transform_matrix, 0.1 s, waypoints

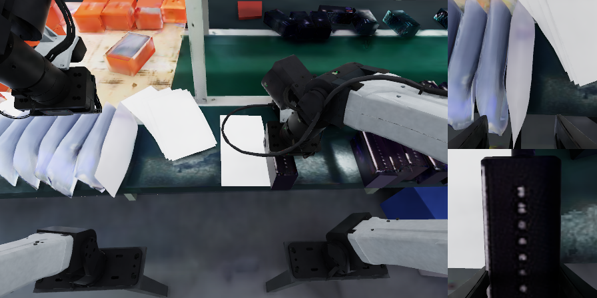R 220 -158 109, 30 0 -96, -1 -100 0, 46. L 239 244 233, 42 3 -91, 5 -100 0, 50. Camera -83 -3 549, 57 -4 -82, -4 -100 2
right matrix: 0.955 -0.005 0.295 0.220 -0.006 -1.000 0.001 -0.158 0.295 -0.003 -0.955 0.109; gripper: 0.046
left matrix: 0.907 0.050 0.419 0.239 0.043 -0.999 0.025 0.244 0.420 -0.005 -0.908 0.233; gripper: 0.050

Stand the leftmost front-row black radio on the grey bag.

right matrix: 0.938 -0.102 0.331 0.261 -0.096 -0.995 -0.036 -0.129 0.333 0.002 -0.943 0.109; gripper: 0.000
left matrix: 0.907 0.048 0.418 0.239 0.042 -0.999 0.024 0.244 0.419 -0.004 -0.908 0.233
